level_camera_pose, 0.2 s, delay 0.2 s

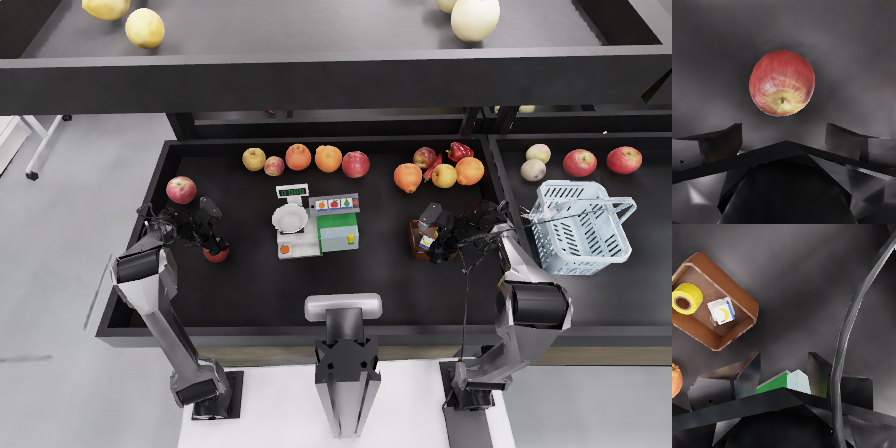R 242 879 488, -27 94 19, -60 -1 -80, 43. L -381 975 586, 21 91 36, -70 -12 71, 85. Camera 1084, -2 84 54, 100 2 0
R560720372473594519440499420043 L405744397521591536430488571085

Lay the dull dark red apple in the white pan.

R560720372474594519440500420044 L402744395527591533423500564086
